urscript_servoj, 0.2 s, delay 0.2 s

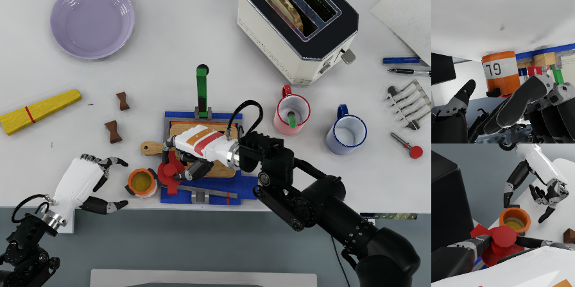R joints 51 -9 24 67 -87 22 -1, 370 60 110, -47 69 -55, 80 60 8, 26, tips -50 108 195, -57 156 213, -54 106 159, -75 108 152, -95 111 146. L joints -13 30 -29 -70 95 33 -17, 352 165 45, 8 -92 -37, 98 1 18, 72, tips 32 91 188, 35 192 196, 42 129 142, 58 138 132, 77 145 123. Camera 166 -37 1260, 22 1 -97, 3 -100 0
servoj([0.8841, -0.1602, 0.4233, 1.1652, -1.5176, 0.3760, -0.0129]) # right
rq_move(188) # right
set_thumb([-0.050, 0.108, 0.195]) # right
set_index([-0.057, 0.156, 0.213]) # right
set_middle([-0.054, 0.106, 0.159]) # right
set_ring([-0.075, 0.108, 0.152]) # right
set_little([-0.095, 0.111, 0.146]) # right
servoj([-0.2193, 0.5323, -0.4988, -1.2164, 1.6627, 0.5794, -0.3052]) # left
rq_move(75) # left
set_thumb([0.032, 0.091, 0.188]) # left
set_index([0.035, 0.192, 0.196]) # left
set_middle([0.042, 0.129, 0.142]) # left
set_ring([0.058, 0.138, 0.132]) # left
set_little([0.077, 0.145, 0.123]) # left

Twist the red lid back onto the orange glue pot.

servoj([0.9029, -0.1343, 0.4172, 1.1281, -1.5225, 0.3857, 0.0080]) # right
rq_move(255) # right
set_index([-0.057, 0.155, 0.213]) # right
rq_move(82) # left
